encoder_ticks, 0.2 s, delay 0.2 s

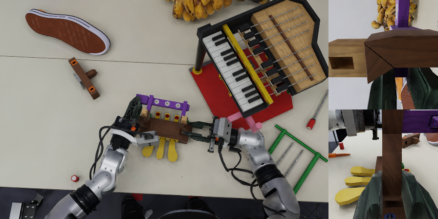R joints -39 -35 39 33 49 -22 62, 311 -27 74, 20 98 -2, 98 -20 0, 18. L joints -28 51 -43 -15 39 25 8, 377 101 125, 93 -37 0, 0 0 -100, 13. Camera 87 38 933, 31 0 -95, -2 -100 0
1599,1647,2495,2422,2609,1803,2750,18,1733,2629,1555,1874,2488,2333,2139,13

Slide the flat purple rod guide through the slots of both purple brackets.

1585,1639,2510,2394,2596,1830,2742,0,1728,2616,1540,1860,2505,2356,2128,0
